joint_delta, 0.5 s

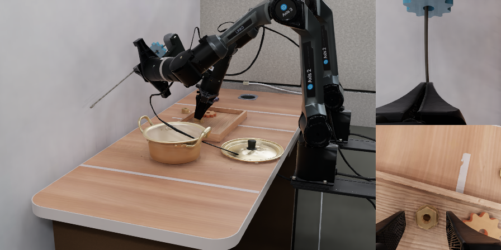R joints 1 104 -59 5 30 -10, 388 -101 41, 36 8 -93, 23 -97 1, 49. L joints 15 100 -56 69 -54 17, 466 128 216, 84 -52 -15, -34 -29 -90, 3. Camera -157 1268 484, 37 -87 -31, -92 -39 0

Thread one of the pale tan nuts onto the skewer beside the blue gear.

R500515513506470494499 L500500500500500500497
